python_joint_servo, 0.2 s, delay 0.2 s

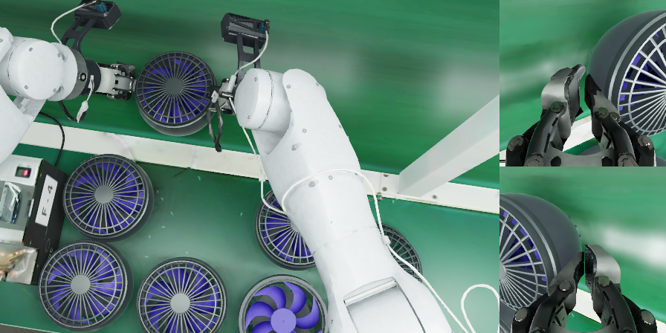R joints -38 -103 63 -35 -55 17 50, 551 73 34, 33 38 -86, 8 -92 -38, 0. L joints 34 -61 -32 -47 9 -7 -50, 552 228 34, 29 -41 -87, -17 -91 37, 0. Camera 234 -7 918, 22 3 -98, 11 -99 0
right.servo_j([-0.665, -1.805, 1.098, -0.618, -0.959, 0.297, 0.875])
right.gripper.move(0.000)
left.servo_j([0.585, -1.058, -0.550, -0.817, 0.161, -0.117, -0.870])
left.gripper.move(0.000)

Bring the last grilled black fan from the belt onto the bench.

right.servo_j([-0.668, -1.758, 0.986, -0.761, -0.860, 0.374, 0.943])
left.servo_j([0.580, -1.013, -0.572, -0.933, 0.133, -0.071, -0.916])
